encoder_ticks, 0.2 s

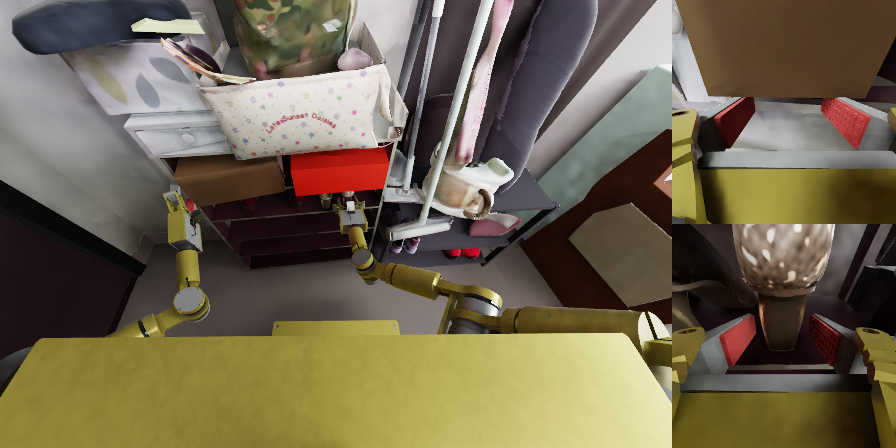R joints -73 111 -147 32 -86 -48 -67, 673 -50 -136, 93 8 -35, 9 -100 1, 60. L joints -75 -65 135 -104 93 71 -18, 542 469 64, 94 35 7, 7 1 -100, 73. Torso joints 10. Base. Camera 63 -2 596, 56 0 -83, -1 -100 0
1221,3315,380,2413,1069,1506,1287,60,1193,1308,3588,867,3108,2852,1848,73,10,0,0,2048

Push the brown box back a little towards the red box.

1221,3315,380,2413,1069,1506,1287,62,1190,1304,3589,869,3109,2853,1851,72,10,0,0,2048
